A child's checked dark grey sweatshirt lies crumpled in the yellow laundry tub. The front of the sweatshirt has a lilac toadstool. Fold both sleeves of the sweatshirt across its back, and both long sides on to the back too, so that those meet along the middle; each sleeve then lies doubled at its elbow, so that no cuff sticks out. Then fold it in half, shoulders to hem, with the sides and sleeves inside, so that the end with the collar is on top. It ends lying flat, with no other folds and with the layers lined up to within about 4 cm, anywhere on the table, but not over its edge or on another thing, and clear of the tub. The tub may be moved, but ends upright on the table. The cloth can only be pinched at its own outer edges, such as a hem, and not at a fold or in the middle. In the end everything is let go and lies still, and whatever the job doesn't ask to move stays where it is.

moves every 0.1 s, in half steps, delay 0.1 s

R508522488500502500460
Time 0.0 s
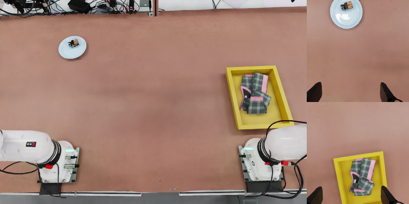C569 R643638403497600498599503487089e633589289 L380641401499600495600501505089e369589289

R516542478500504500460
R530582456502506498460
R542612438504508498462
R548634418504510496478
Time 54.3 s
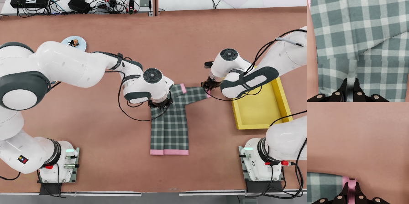C569 R578757367501600501600499509011e626599314 L506742333517599498598484508012e403608314

R486384486 L344490494508502440490
R486350488500496494490 L356528496508500442490
R492334488506494490490 L378552496508500444490
R480340480508494486490 L414560492502500452490
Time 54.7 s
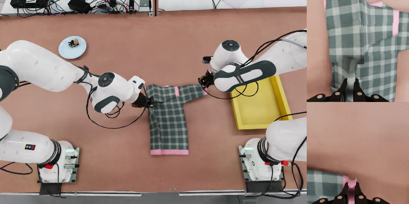C569 R570744367494600496600506507011e625595305 L489739334548588501588452507012e387602315

R464350474508494486490 L450562486498504456490
R440366470506496488490 L476554484498506466490
R418380468502496492490 L484544490498504474490
R400400468 L490528494500504484490
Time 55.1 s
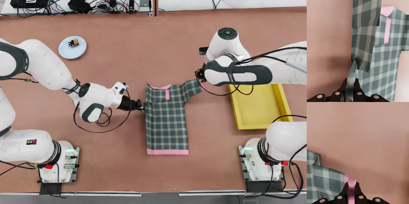C569 R563725366498600500600502508011e616590284 L480746333564577502576436508012e379614333

R386416468 L494510498504504492490
R374446468498502494490 L494498504506504498490
R368470470498502488490 L492492504508506500490
R358500470494500484490 L490492504508506502490e484492496
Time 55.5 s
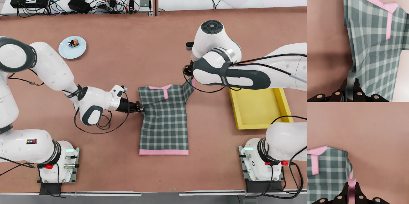C569 R544710363502600504600497509011e614591282 L480750332570571500571430510012e377624342

R348522470488500486490 L488492504508506502490
R346548472484502486490 L488494502504504502490
R352570476482502482490 L486498500
R372598480484502474490 L486504494
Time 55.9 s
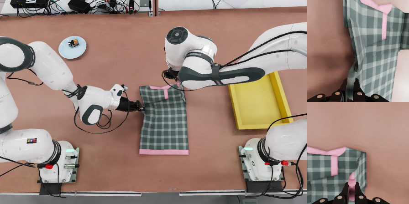C569 R523711360511599508599488509011e613597304 L481749333571571501570429506012e376624342

R386610482488502470490 L490504492
R408608484492502470490 L494504494
R424598488494500470490 L498502496
R446572492496500476490
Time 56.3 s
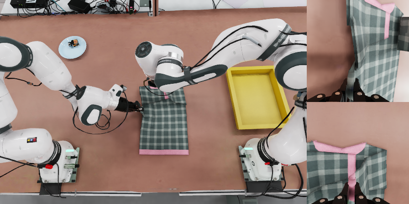C569 R507730358525597504596475508011e597615324 L479749332570572501571430506012e374623342

R462548496498500480490
R478514498498500488529
R490490500498500494529
R494478498496500498529
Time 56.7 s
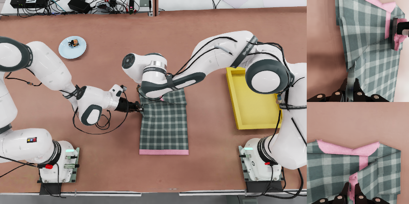C569 R502741358534594504594466508011e585628327 L479749332570572500572430506012e374623342

R502476496496500498516
R502474492
R502476488
R500478488
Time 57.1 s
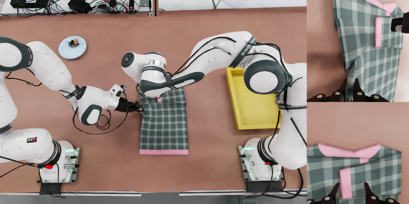C569 R502741359534594504594466507040e584629327 L479749332570572500572430506012e374623342

R498482486
R500486490
R502492492
R504496496
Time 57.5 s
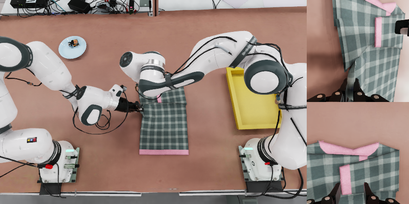C569 R501739358535594504593465507040e584629327 L479749332570572500572430506012e374623342

R504498496
R504472498498498506500
R504444500498498514500
R526434486498502528500
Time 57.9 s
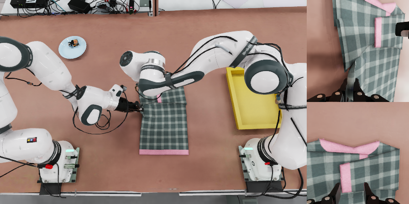C569 R501738357534594502594466508040e586628327 L479749332570572500572430506012e374623342

R554436472500504538500
R608472446504504536500
R658506424506504526500
R690530404508506520500
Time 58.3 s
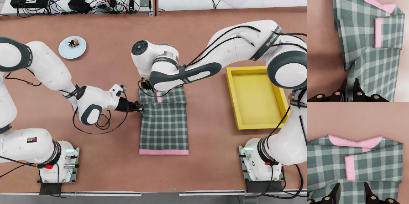C569 R503729354516599498599484507040e598616325 L479749332570572500572431506012e374623341

R700538396508506518500
R686544408510508516500
R672550428512508512500
R634556456516506508500 Le492508506
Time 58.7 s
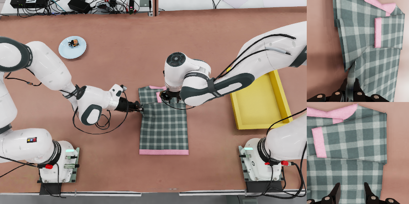C569 R525735338504600493600497504040e614600312 L479749332570572500572431506012e374623341

R598556476516504506500 Le492508506
R554536492512502504500
R524516500508502504500
R508502510508502504500
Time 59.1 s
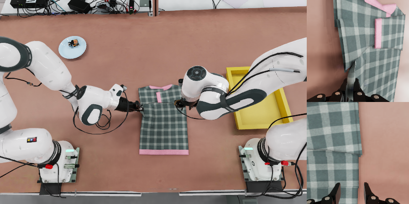C569 R539742332502600496600498502040e616594302 L479749333569572501572431507012e374623341

R502496514508502504500
R502496512508502504500 L500502496
R502496512508500502500 L502502494
R504498510508500502500 L502502494
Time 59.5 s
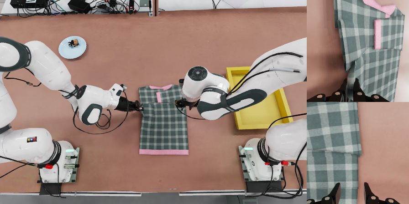C569 R539743332501600496600499502040e616594302 L479749333569572501572431506012e373623341

R508498508508500500500 L502502494
R508498504506500500500 L500502496
R506498502
hold
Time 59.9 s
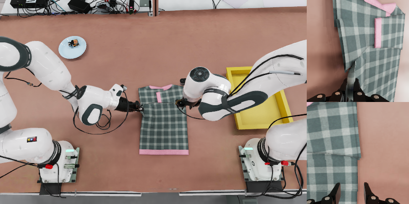C569 R540743333500600499600500501040e616594300 L479749333569572500572431506012e373624342

hold
R494500496
R494502494
R494502494
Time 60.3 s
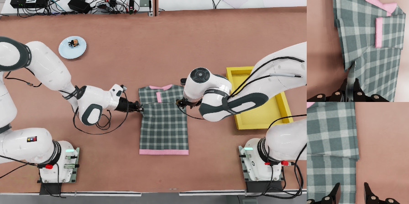C569 R540742334500600501600500502040e616593298 L479749332569572500572431506012e373624342

R496502496
R496502498
R496502498
R496502498
R496502498
R496502498
